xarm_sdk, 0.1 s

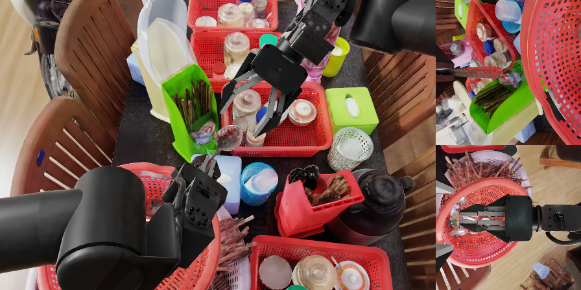R 415 -89 423, -34 69 -64, 66 66 36, 58. L 388 -21 345, 69 -37 -62, 67 64 38, 8. Camera 142 35 880, 46 -14 -88, -30 -95 0
right.set_servo_cartesian([415.3, -89.4, 422.9, 150.6, -42.9, 155.6])
right.set_gripper_position(464)
left.set_servo_cartesian([387.8, -20.6, 344.7, 148.7, 43.6, 110.6])
left.set_gripper_position(63)

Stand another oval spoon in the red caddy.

right.set_servo_cartesian([413.0, -84.5, 417.0, 150.0, -42.5, 156.9])
right.set_gripper_position(473)
left.set_servo_cartesian([388.1, -21.0, 344.5, 148.7, 43.5, 110.7])
left.set_gripper_position(0)
